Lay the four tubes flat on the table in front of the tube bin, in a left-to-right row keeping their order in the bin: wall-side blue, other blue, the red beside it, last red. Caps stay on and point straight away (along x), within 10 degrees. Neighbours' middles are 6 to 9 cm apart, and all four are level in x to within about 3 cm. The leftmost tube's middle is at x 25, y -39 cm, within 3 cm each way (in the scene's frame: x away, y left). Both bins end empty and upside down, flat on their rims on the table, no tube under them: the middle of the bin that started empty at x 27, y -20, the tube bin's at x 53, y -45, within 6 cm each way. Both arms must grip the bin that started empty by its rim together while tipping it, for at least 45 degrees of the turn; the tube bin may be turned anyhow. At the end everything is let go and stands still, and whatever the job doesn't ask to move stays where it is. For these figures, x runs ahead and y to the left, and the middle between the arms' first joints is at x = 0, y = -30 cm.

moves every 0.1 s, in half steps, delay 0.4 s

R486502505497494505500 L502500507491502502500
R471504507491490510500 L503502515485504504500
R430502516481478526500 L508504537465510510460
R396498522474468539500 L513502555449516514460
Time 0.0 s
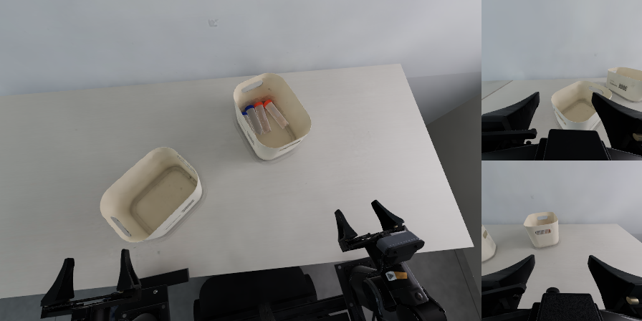C571 R575642271477529593597510521100 L432620245486510599599507514100

R362490524469466550460 L515502576440526518461
R343476526468468554460 L512506577440528518480
R392470521480484540460 L510504562456526510492
R385470517480486540478 L509510574458534504500
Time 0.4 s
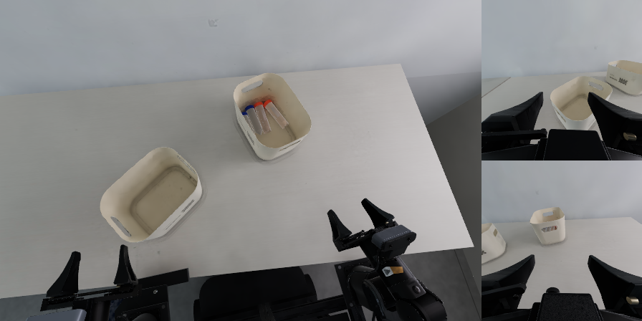C571 R566645272462537585592522531100 L433621250489526596599512508066

R363478512476482541491 L508514593454542503500
R328480505469478550500 L498524611452552505500
R315478500468478556500 L486532616452556501500
R314482494465482557500 L476542605462556497500
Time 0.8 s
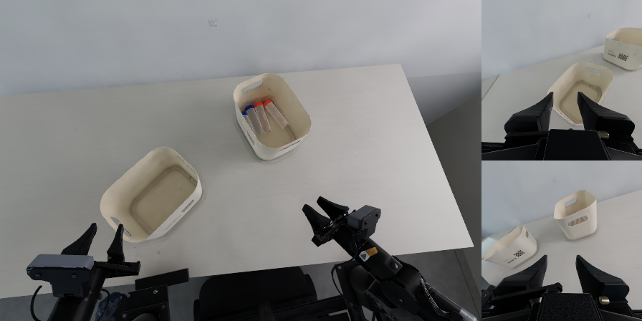C571 R543644274441540570578552535046 L434623263501556583597521485046

R316490488462484557500 L471548592466554494500
R319494481462488557500 L473542570477546492500
R324500478460490556500 L474536555482538491500
R341502476462492553500 L481526535488526491500
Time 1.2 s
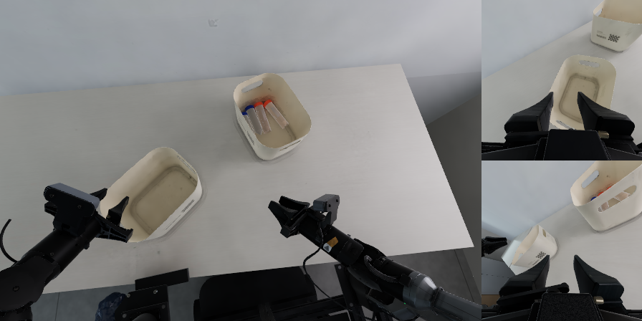C571 R518645274427537557560574529045 L432629280519575563589515456046

R359504480463494551500 L488516522492518492500
R387500483469496542500 L498506510496510493500
R409500486475498537500 L503498505499506494500
R436496491483498527500 L503496503
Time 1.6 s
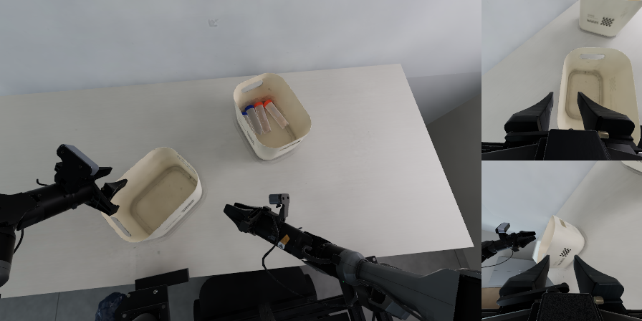C571 R490648271415527545535593512045 L426636291533582548577506437046

R456494495489498520500 L505494503
R476490498495500513500 L505494503
R485488501498500508500 L505494503
R491488502501500506500 L505494503
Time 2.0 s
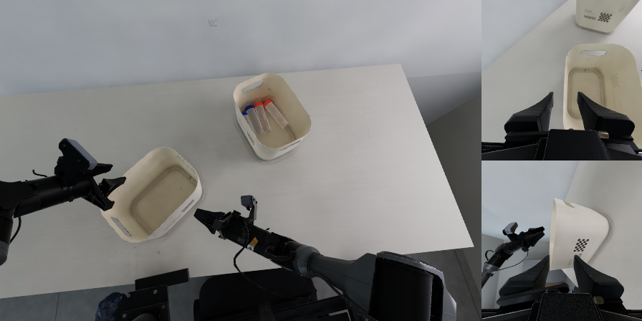C571 R473650268410516540516599496045 L425638292536582545575504434046

R491488502 L506494501
R491488502 L504496501
R491488502
R493488502
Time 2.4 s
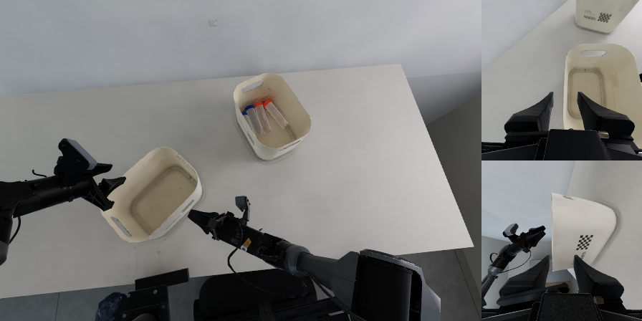C571 R472651268410515540514599494045 L425638292536582545575503434046

R493488502
R493488502
R493488502
R494488501
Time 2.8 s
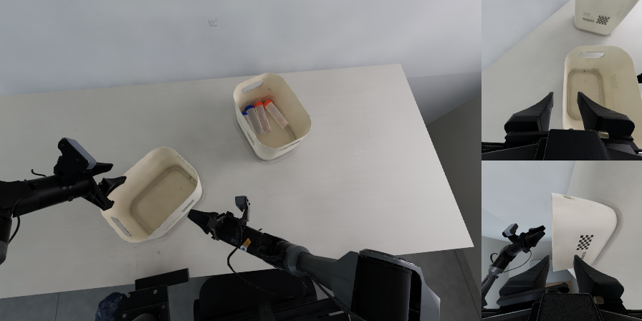C571 R472651268410515540513599493045 L425637292537581545575502434046

R494490501
R493488502
R493488502
R493488502
R494490501
R494490501
R492488500
R493490502
R493490502
R493490502
R494490501
R494488501
R493488502
R493488502
R493490502 L505516512492502500500
R494488501 L511534523484504498500
R494488501 L516548529482504498500
R494490501 L522556526482504500500
R493488502 L523556522487502501500
R493488502 L523554522493502502500
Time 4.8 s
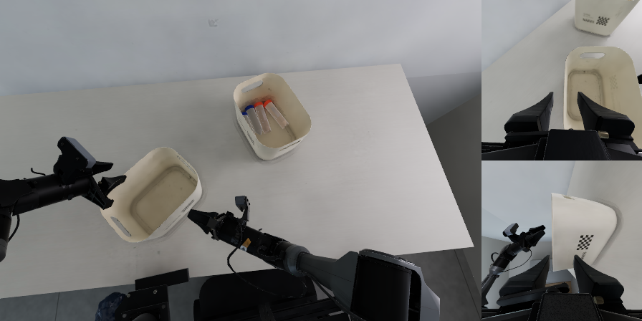C571 R472651268410515540513599493045 L425639294538582543574500433046

R493490502 L518546519
R494490501 L516542518
R494488501 L512528511
R494488501 L509518506
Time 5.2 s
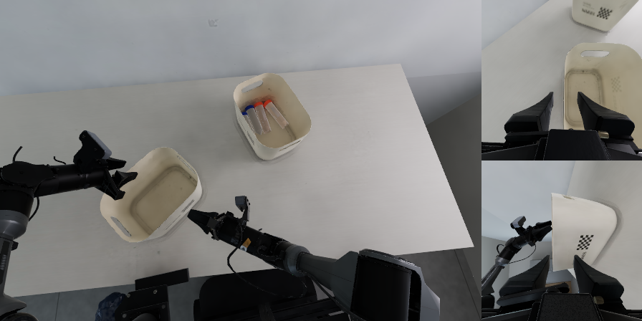C571 R472651268410515540513599493045 L429648297541584534572492431046

R493488502 L505508503500498502460
R493490502 L504506501500500502460
R493490502 L504506501500500502470
R494488501 L504506501500500502490
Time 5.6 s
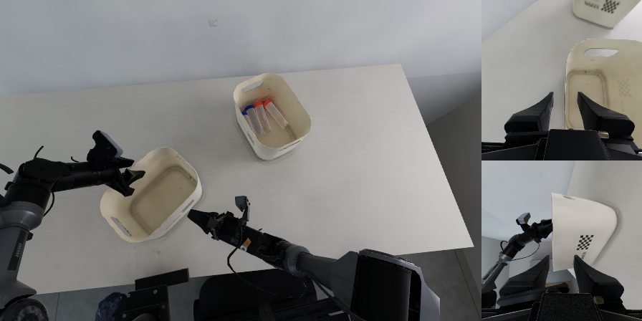C571 R472651268410515540513599493045 L431652299540585534573493432046

R494488501 L504506501
R494488501 L502506500
R493488502 L504506501
R493488502 L498504500501492502499
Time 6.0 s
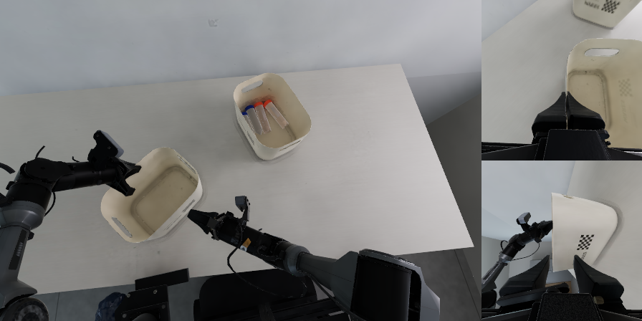C571 R472651268410515540513599493045 L431652299540585534573493432002

R493490502 L494502499501486502499
R494490501 L484498498500468502499
R496492501 L474494496501454502499
R496492501 L467492492501440502499
R496492501 L464492489501436504499
R496492501 L464492485501434504499
R496492501 L471492485501436502499
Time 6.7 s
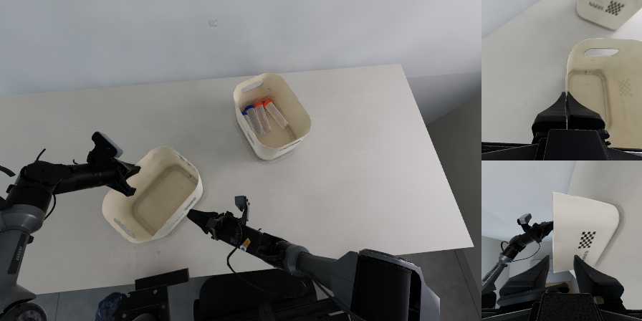C571 R472650268410514540513599493045 L430652299537585538580492441002

R496492501 L475494484503436503499
R496494501 L478494482503436505499
R498496501 L482494481503434505499
L484494480505434505499
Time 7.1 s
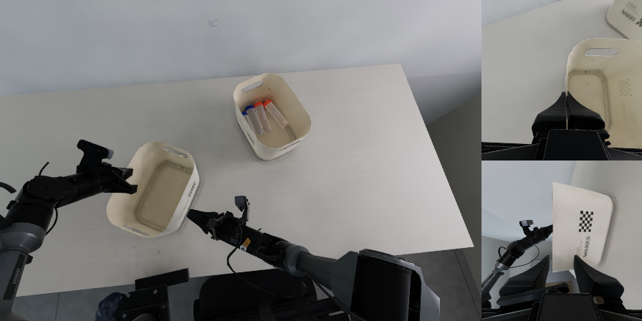C571 R472650268409514540513599494045 L425652296521586547596492472002

L487496478505436505499
L491496479505436505499
L495500480505442505499
L498504481503446505499
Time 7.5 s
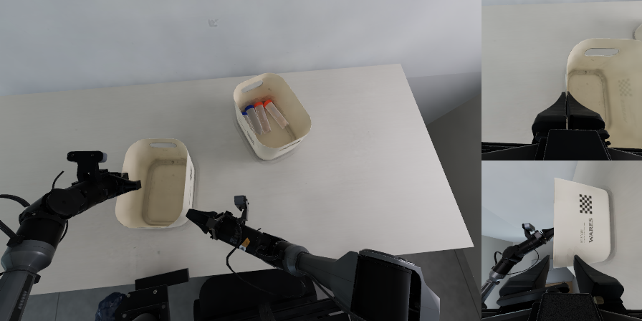C571 R471649268409513540511599494045 L423651292500587550599493513002

L500504482503456505499
L502506482501462504499
L501504486501474504499
L501504488499482504499
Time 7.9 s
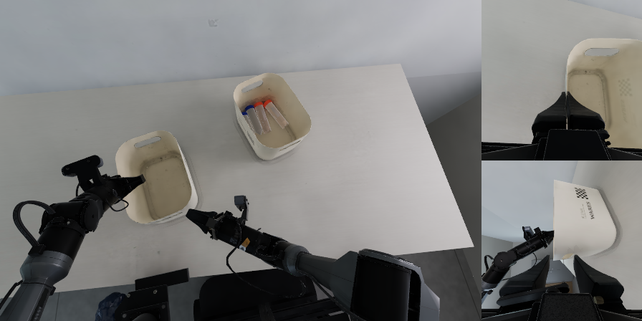C571 R471649268409513540511599494045 L422651290483586548591495542002

L500504492499492504499
L499504494
L499504496
L499504496
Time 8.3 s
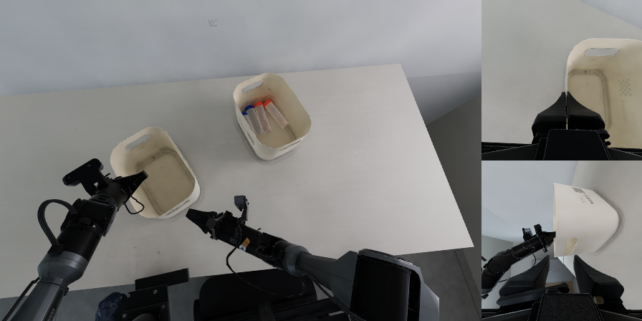C571 R471649268409513540511599494045 L423652288474585545581495558002

L499504496
L499504496499504504499
L499504496499504504499
L499504496
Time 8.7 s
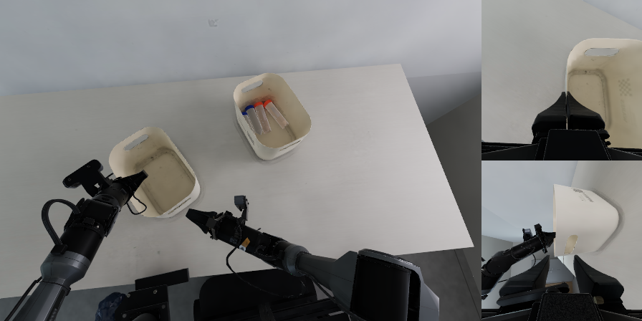C571 R471649268409513540511599494045 L423652288473585544580495559002

L499504496
L499504498499504504499
L500502498499504504499
L500502498497504503499
R482500508501502502500 L500502498497504503499
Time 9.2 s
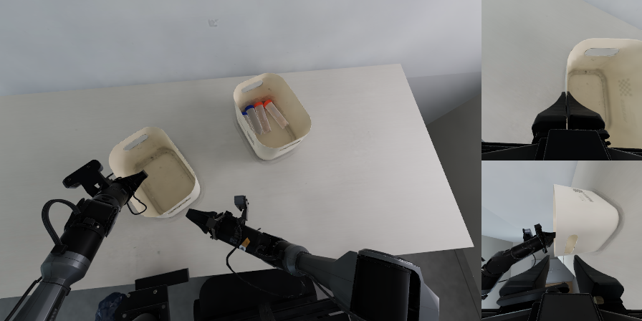C571 R471649268409513540511599494045 L423652288473585544580494560002

R465500518502504507500 L499502498499504504499
R455502524502504507500 L500502498499504504499
R457502525501504506500
R469502517
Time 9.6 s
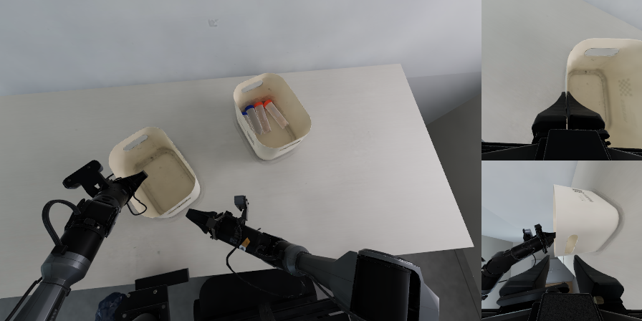C571 R470649268409512540511599494045 L423652288473585544580494560002

R476504515
R478508513
R481510512
R483510512
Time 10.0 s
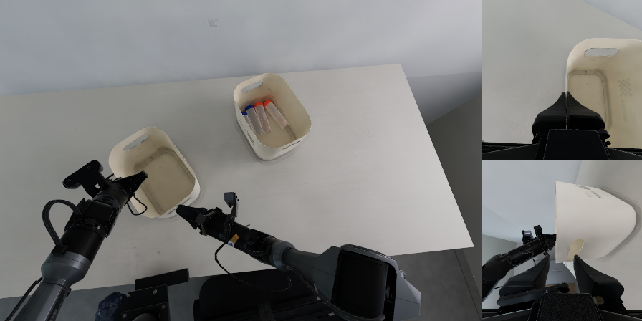C571 R462649272409507541506600496045 L423652288472585545580495560002

R491508510
R491508512
R491508512
R488508514
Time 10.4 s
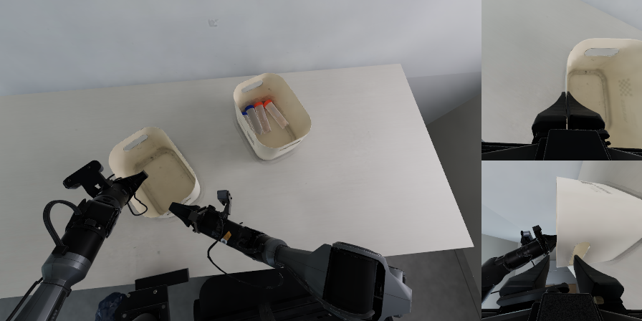C571 R459649273409507541506600496045 L423652288472585545580495560002

R490508514
R497506512
R502506511
R504506509499502496460
